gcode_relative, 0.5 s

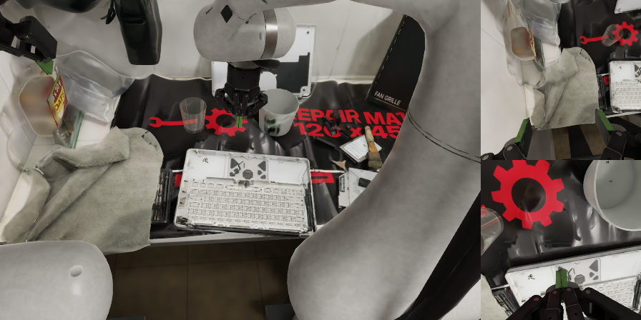R 497 -100 106, -11 3 -99, -18 -98 -1, 2. L 345 269 371, 43 -1 -90, -2 -100 0, 87. Camera -125 -5 694, 64 -11 -76, -10 -99 6

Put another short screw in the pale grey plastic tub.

T1 G91 G1 X40.4 Y-53.7 Z23.3 A-0.4 B-2.2 C5.2 S0.1
T2 G91 G1 X0.0 Y0.0 Z0.0 A0.0 B0.0 C0.0 S87.4
